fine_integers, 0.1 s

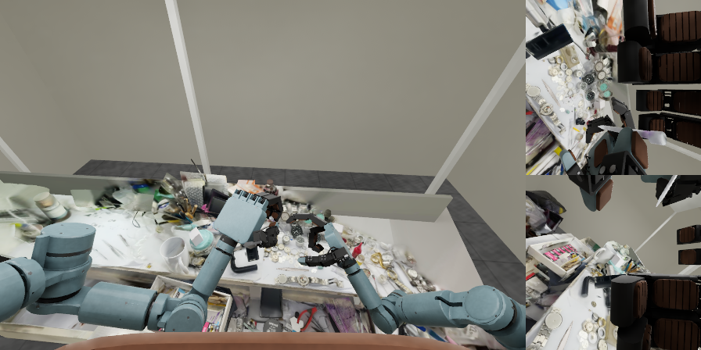R 422 -101 235, -16 89 -42, -96 -23 -13, 100, tips -76 -56 119, -103 -168 115, -80 -182 111, -14 -81 61, 5 -92 52. L 434 -34 338, 29 -52 -81, 91 -13 40, 6, tips -71 86 96, -66 100 99, -43 107 97, -12 83 62, 8 92 53. Base. Camera 57 0 794, 78 1 -63, 1 -100 -1
42197,-10091,23493,-17501,12644,9955,9951,-7635,-5643,11900,-10290,-16795,11530,-7997,-18239,11081,-1408,-8136,6134,542,-9173,5246,43422,-3357,33763,19818,15478,-1264,610,-7063,8606,9575,-6628,9968,9881,-4282,10676,9683,-1211,8272,6167,835,9167,5284,0,0,0

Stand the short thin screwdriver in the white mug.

42203,-10085,23476,-17506,12649,9953,10154,-7631,-5662,11892,-10263,-16749,11545,-7972,-18193,11098,-1408,-8143,6151,543,-9182,5273,44918,1802,34072,19911,16302,-747,526,-7082,8607,9581,-6634,9985,9893,-4287,10691,9695,-1209,8246,6107,835,9164,5273,-22,23,4
